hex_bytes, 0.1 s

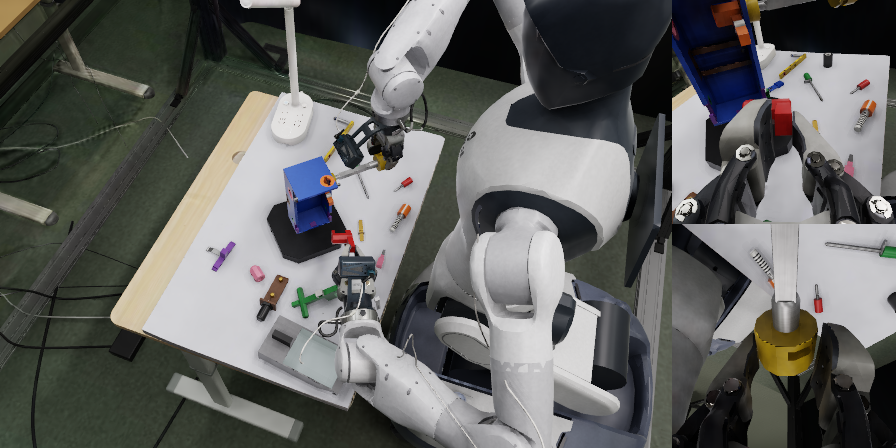R 111 1014 820, 0 100 0, -40 -1 92, 40. L 35 1067 623, -8 -5 100, 99 10 8, 12. Camera 1244, 0 84 54, 100 0 0

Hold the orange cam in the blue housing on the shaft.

800800800800800800FFF8387AD8298558E17EFFFF
